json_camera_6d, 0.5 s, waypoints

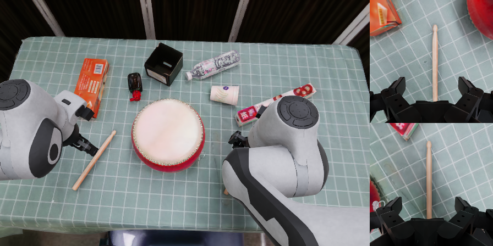R 191 94 733, 0 35 94, 87 46 -17, 85. L -307 63 740, -2 35 94, 87 47 -16, 85. Camera 859, 1 -35 -94
{"right": {"position": [0.191, 0.094, 0.733], "rotation": [0.491, -0.816, 0.304, 0.871, 0.462, -0.168], "gripper": 0.085}, "left": {"position": [-0.307, 0.063, 0.740], "rotation": [0.498, -0.811, 0.308, 0.867, 0.471, -0.160], "gripper": 0.085}}

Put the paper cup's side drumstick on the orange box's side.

{"right": {"position": [0.191, 0.093, 0.733], "rotation": [0.490, -0.816, 0.307, 0.871, 0.460, -0.169], "gripper": 0.085}, "left": {"position": [-0.303, 0.072, 0.737], "rotation": [0.495, -0.812, 0.311, 0.869, 0.462, -0.177], "gripper": 0.085}}
